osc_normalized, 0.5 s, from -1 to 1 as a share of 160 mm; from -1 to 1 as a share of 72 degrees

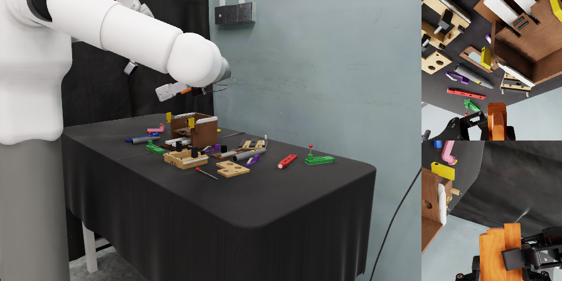R 492 -3 237, 33 92 -22, -22 30 93, 43. L 483 17 245, 36 -44 -82, 68 73 -8, 19. Camera -209 -975 360, 61 75 -26, 77 -63 -1

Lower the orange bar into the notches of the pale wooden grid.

[0.000, 0.000, 0.001, 0.000, 0.000, 0.000, 1.00, -0.002, 0.013, 0.014, 0.000, -0.002, 0.001, 1.00]
